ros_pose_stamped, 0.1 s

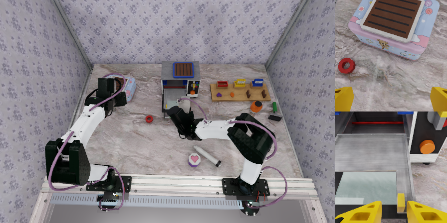R 355 -26 97, 89 2 -46, 2 -100 -1, 24. L 368 311 163, 67 15 -72, 17 -98 -5, 71. Camera -167 13 906, 53 4 -85, 3 -100 -2
right_pose: {position: {x: 0.3554, y: -0.0261, z: 0.0972}, orientation: {x: -0.853, y: -0.006, z: -0.522, w: 0.008}}
right_gripper: {position: 0.0236}
left_pose: {position: {x: 0.3684, y: 0.3107, z: 0.1626}, orientation: {x: -0.926, y: -0.068, z: -0.367, w: 0.056}}
left_gripper: {position: 0.0715}

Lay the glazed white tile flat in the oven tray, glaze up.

right_pose: {position: {x: 0.3513, y: -0.0297, z: 0.1064}, orientation: {x: -0.848, y: -0.004, z: -0.529, w: 0.010}}
right_gripper: {position: 0.0237}
left_pose: {position: {x: 0.4204, y: 0.3070, z: 0.1681}, orientation: {x: -0.905, y: -0.119, z: -0.399, w: 0.086}}
left_gripper: {position: 0.0746}
